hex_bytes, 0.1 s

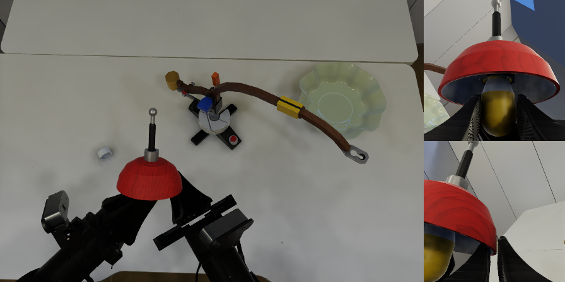R -57 548 156, -51 -15 85, 74 42 52, 4. L -100 528 129, 73 -26 63, 28 -73 -63, 27. Camera 863, 0 93 38, 100 0 0

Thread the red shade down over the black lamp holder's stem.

7FA7F47FF80E7FE7FED3D806800806800800800D65
